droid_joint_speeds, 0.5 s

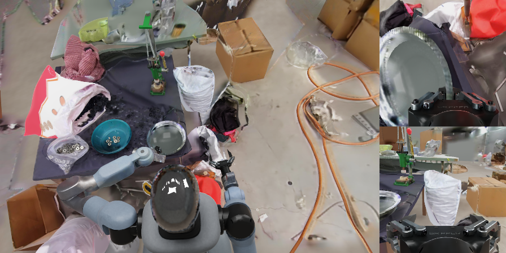R joints -97 79 35 128 9 -13 -5, 428 -215 136, 96 14 -24, 15 -99 3, 103. L joints 9 -36 43 -114 24 38 53, 478 136 41, 46 -16 -87, -82 31 -48, 13. Camera -143 -44 1360, 52 -1 -85, -5 -100 -2

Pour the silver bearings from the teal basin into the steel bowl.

[0.00, 0.00, 0.00, 0.00, 0.00, 0.00, 0.00, 0.00, 0.04, -0.02, -0.06, 0.00, 0.05, 0.00, 0.05, 0.52]
